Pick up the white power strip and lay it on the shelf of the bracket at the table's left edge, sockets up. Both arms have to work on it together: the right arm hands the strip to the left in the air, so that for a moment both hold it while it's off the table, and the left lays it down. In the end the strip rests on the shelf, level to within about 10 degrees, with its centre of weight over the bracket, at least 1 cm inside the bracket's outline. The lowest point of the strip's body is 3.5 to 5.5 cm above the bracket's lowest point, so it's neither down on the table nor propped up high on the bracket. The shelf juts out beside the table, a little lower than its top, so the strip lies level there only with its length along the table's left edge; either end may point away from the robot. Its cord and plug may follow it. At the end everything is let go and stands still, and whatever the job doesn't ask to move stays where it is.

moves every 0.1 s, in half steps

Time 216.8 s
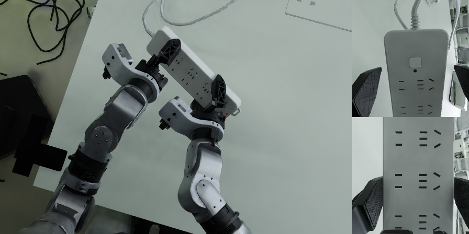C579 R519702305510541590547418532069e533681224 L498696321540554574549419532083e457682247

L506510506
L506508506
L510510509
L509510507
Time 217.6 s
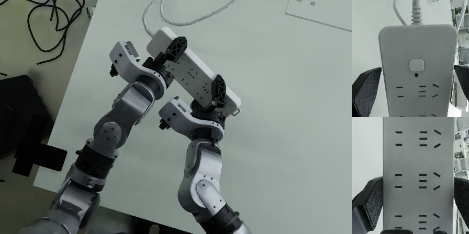C579 R519702305510541590547418532069e533681224 L501698322539554574549419533083e460682248

hold
hold
hold
hold
L500500500500500500460
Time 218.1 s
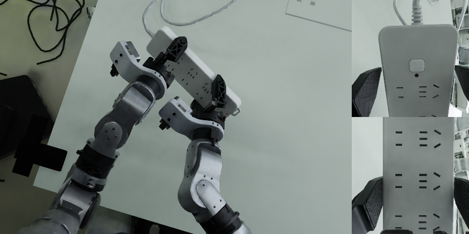C579 R519702305511541591547418532069e533681224 L501699323539554574549419533076e460682249

L500500500500500500460
L500498500500500500460
L500498500500500500460
L500498500500500500460
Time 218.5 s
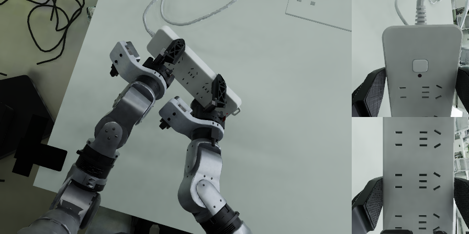C579 R519702305511541591547418532069e533681224 L501699323539555574549420533069e460682249

hold
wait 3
R499502498500500500514
R501502497500500500514
R501502497500502500511
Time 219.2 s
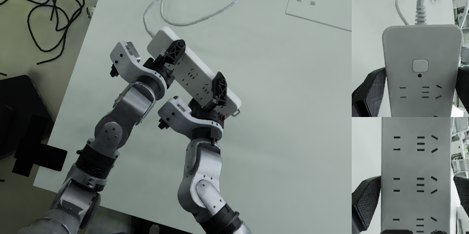C579 R518701306510540591547418531081e533681224 L501699322539555574550420534069e460682249

R505506496 L501496502
R505506496
R503506497
R504506499
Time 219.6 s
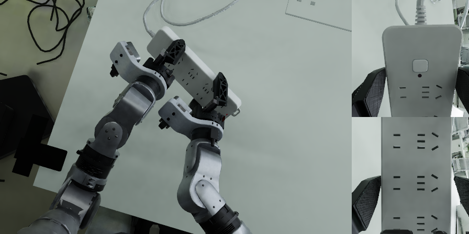C579 R519701305511540591548418531081e532681224 L501699322539555574550420534069e460682249

R500500487
R498492477
R496476459
R497468448
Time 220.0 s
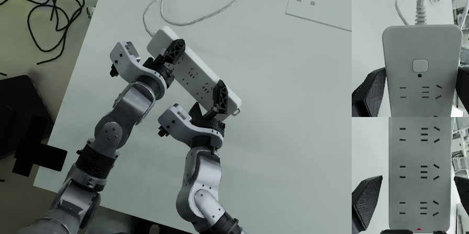C579 R518700300511542590548418532081e534682221 L501699322539555574550420533069e460682249

R514454450
R533444461
R549440472 L492502496499504503490
R555442476 L483504493498506505490
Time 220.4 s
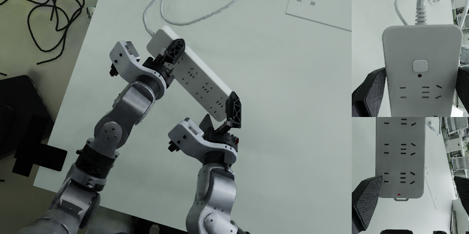C579 R524692293511541590547418532081e541681218 L500698322539555574551420532069e459682249

R543454485 L482506491498506505490
R537462491 L460516482492512513490
R532468493 L438520473488518521490
R526476495 L448516478491516516490
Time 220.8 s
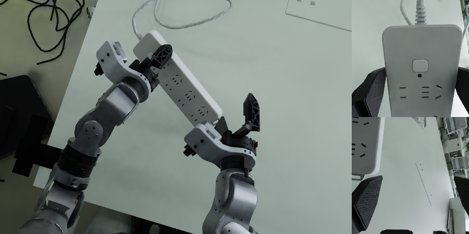C579 R530686291510541590547418532081e546678217 L493700320539560570560426530069e452681249

R515486499 L451514475490518514490
R509492501 L441516472490520519490
R509494501 L436518476490516519490
R507496502 L441516472487518517490e468492492
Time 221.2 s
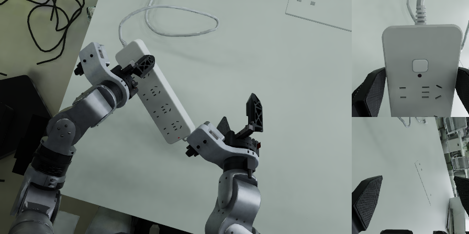C579 R530685291510541591548418532081e547678217 L484702316540568562571434526069e443679248

R509496501 L432518471486520520490e468490494
R507496502 L432516475490516520490
L425520474488518521490
L425520469486520522490
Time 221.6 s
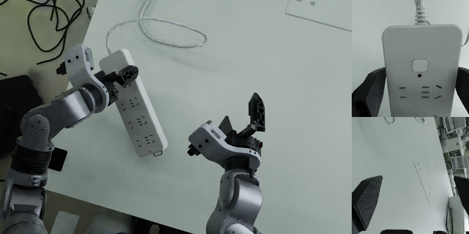C579 R531685291511541591548418531081e547678217 L474704311538576553582446519069e438677248

Re494504494 L431518473488516519490e476488498
Re494506494 L435518472487516517490e482490498
L424520470486518522490
L422516477489514523490
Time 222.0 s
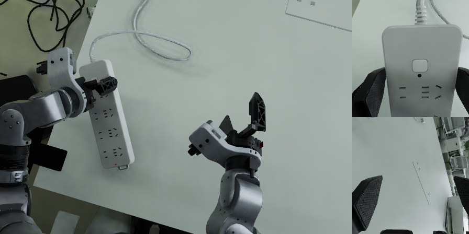C579 R532684291511540591548418531081e547678216 L463707307534583544590458511069e433674248

L429518472488516519490
L425518467488518519490
L424518472488514521490e471476497
L424518470488514521490
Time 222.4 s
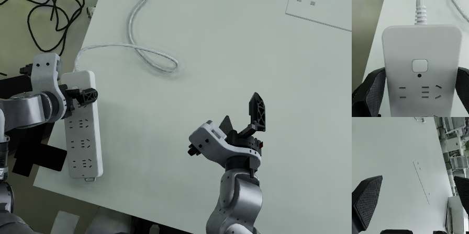C579 R532684291511541591548418531081e547678216 L454709302530589535595468501069e428669248

L419518469487516524490
L421516475489512523490
L420518471487514524490e461450492
L415520464485516524490e458440489
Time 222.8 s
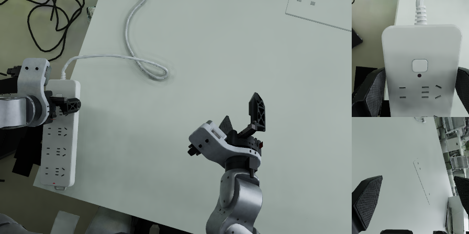C579 R531684291511541591548418531081e547679216 L443711298523593527597479490069e423663248

L419520469488512526490
L435520472490512519490
L434518477492512520490
L424514478493510524490
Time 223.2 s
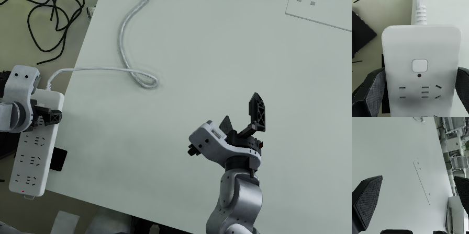C579 R531684291511541591548418531081e547679216 L434714294516597520597488479069e419656247

L442510485496504518490
L449512488495502517490
L452512491496500514490e494480500
L451512492496500514490e494480500
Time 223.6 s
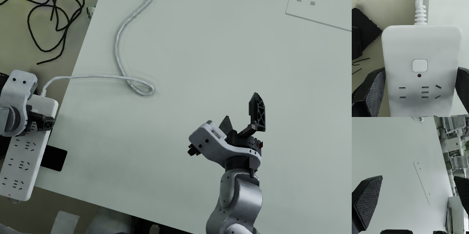C579 R531684291511541591548418531081e547679216 L430717292512598517596493474069e418654247

L454510495498498513490
L460510495498496511490
L456504496498496513490
L461500499500494511490
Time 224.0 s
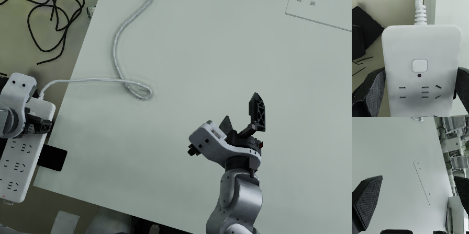C579 R531684291511541591548418531081e547679216 L429719291511598516596494471069e418653247

L463500498500494511490
L462502501500494511490
L461504499500494511490
L463504498500494511490
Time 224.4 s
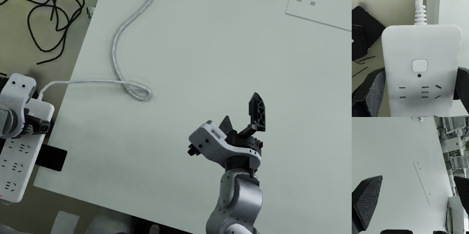C579 R531684291511541591548418531081e547679216 L427720291509598516595496470069e418653248

L465502497499494509490
L467500497499492509490
L468498499501492508490
L470496500501492508490
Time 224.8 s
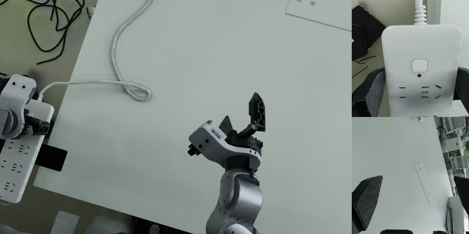C579 R531684291511541591548418531081e547679216 L427720291509598515595496470069e418654248

L470496500501492508490
L475494500500492506490
L482496498499496504490
L491498499
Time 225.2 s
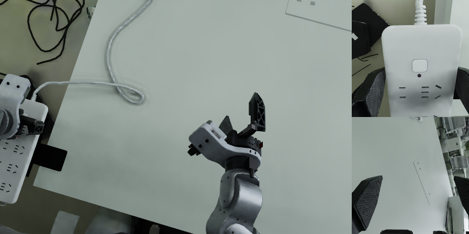C579 R531684291511541591548418531081e547679216 L424720291506599515596499472069e418653247

L496498499
hold
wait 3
L501504502
L503508501
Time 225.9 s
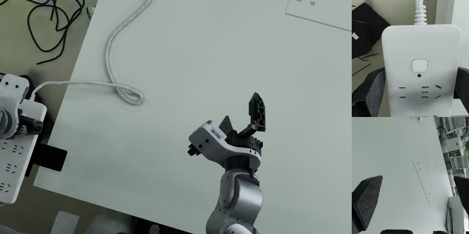C579 R531684291511541591548418531081e547679216 L423720291505599515596499473069e418653247

L503514503
L509518501500504500490
L508516504
L507516502
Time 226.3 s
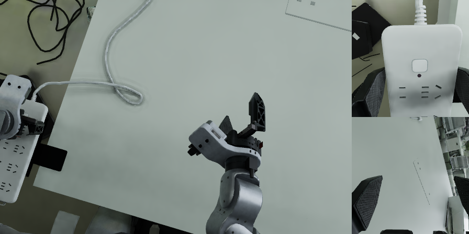C579 R531684291511541591548418531081e547679216 L424722291504599515596500472069e418654248

L510518503
L510518503
L509518501499504498490
L506518500
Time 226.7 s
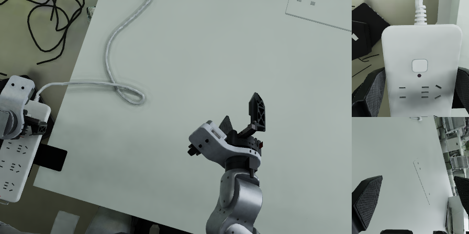C579 R531684291511541591548418531081e547679216 L424724291505599515596500471069e419656248

L506518500
L507518502
L507518502
L506518500
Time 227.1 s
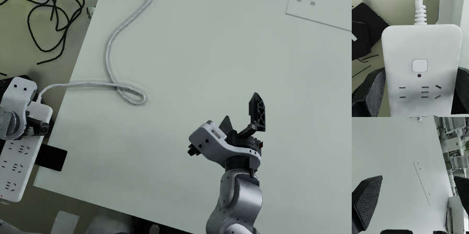C579 R531684291511541591548418531081e547679216 L424727291505599515596500471069e420658249

L504518501
L504518501
L504518501
L506518500
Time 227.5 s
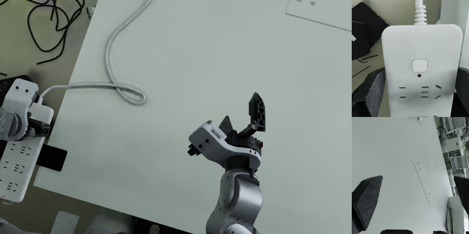C579 R531684291511541591548418531081e547679216 L424730291505599515596499471069e421659249

L507516502
L500500500500500500490
L500500500
hold
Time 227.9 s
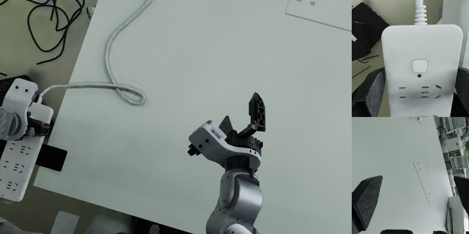C579 R531684291511541591548418531081e547679216 L424730291505599515596500471069e421659249

hold
hold
L504502501
hold
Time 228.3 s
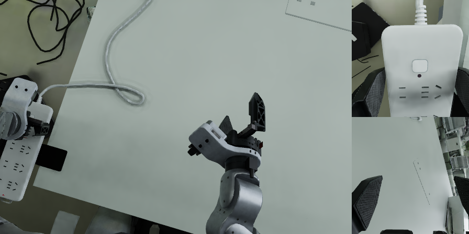C579 R531684291511541591548418531081e547679216 L424730292505599515596500471069e421659249

hold
hold
hold
L502500499500500500514
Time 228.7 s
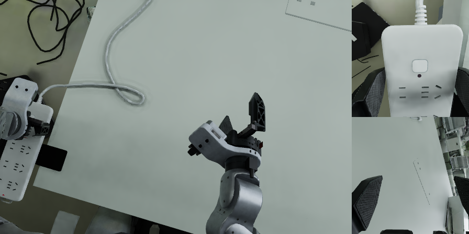C579 R531684291511541591548418531081e547679216 L424730292505599515596500471070e421659249

L500500500500500500512
L500500500500500500510
L498500501
L498482501
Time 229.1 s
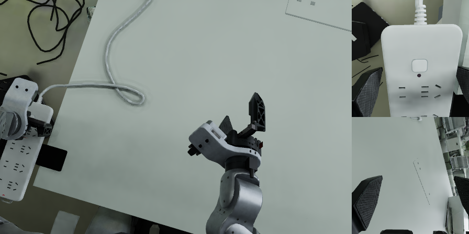C579 R531684291511541591548418531081e547679216 L424730292505599515596500471080e421658249

L496464501
L500430500
L502408499
L506414498
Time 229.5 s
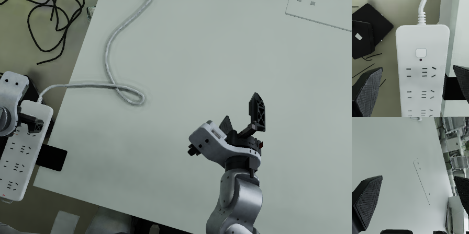C579 R531684291511541591548418531081e547679216 L423718292503599515596501471080e418652248

L510434499
L506464498
L502484499
L500494500
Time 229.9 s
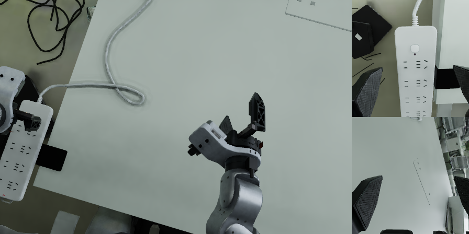C579 R531684291511541591548418531081e547679216 L424712292505599515596500471080e417649248

L498496501
L498496501
L496496501
hold
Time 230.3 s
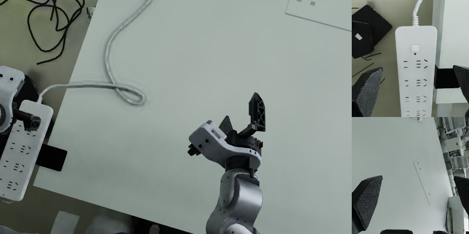C579 R531684291511541591548418531081e547679216 L424711292505599515596500471080e417648248

hold
hold
hold
hold
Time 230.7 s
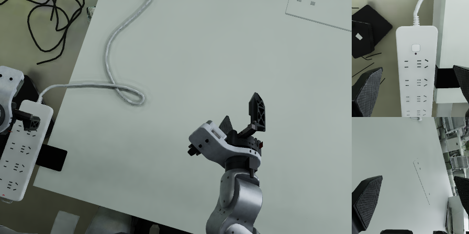C579 R531684291511541591548418531081e547679216 L423711292505599515596500471080e417648248

hold
hold
hold
hold
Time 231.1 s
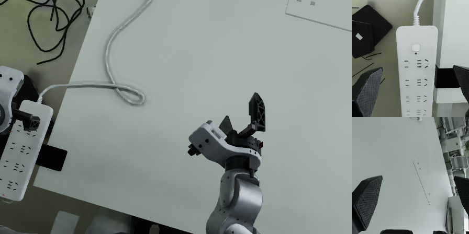C579 R531684291511541591548418531081e547679216 L423711292505599515596500471080e417648248

hold
hold
hold
hold
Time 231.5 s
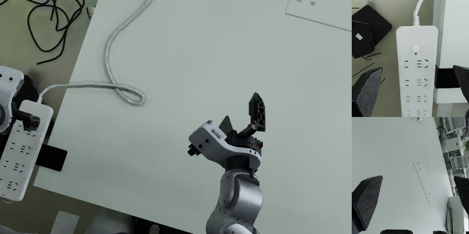C579 R531684291511541591548418531081e547679216 L423711292505599515596500471080e417648248

done
